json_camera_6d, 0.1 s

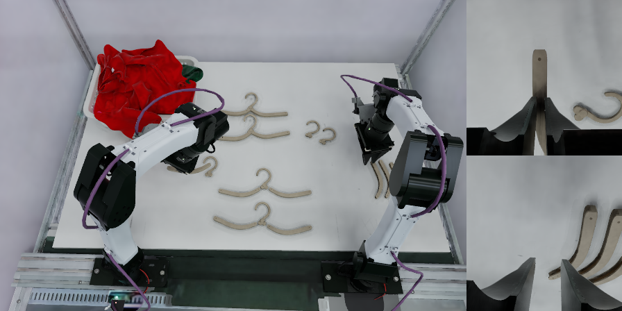R 405 9 1005, 2 45 89, 99 -16 5, 24. L -152 35 942, -53 28 80, 26 -84 47, 11. Camera 947, -1 -48 -87
{"right": {"position": [0.405, 0.009, 1.005], "rotation": [-0.165, -0.879, 0.447, 0.986, -0.158, 0.053], "gripper": 0.024}, "left": {"position": [-0.152, 0.035, 0.942], "rotation": [-0.807, -0.456, -0.374, 0.261, -0.845, 0.467], "gripper": 0.011}}

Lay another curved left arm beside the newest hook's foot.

{"right": {"position": [0.418, 0.010, 1.004], "rotation": [-0.199, -0.864, 0.462, 0.980, -0.179, 0.088], "gripper": 0.024}, "left": {"position": [-0.153, 0.034, 0.944], "rotation": [-0.802, -0.460, -0.381, 0.265, -0.846, 0.463], "gripper": 0.000}}
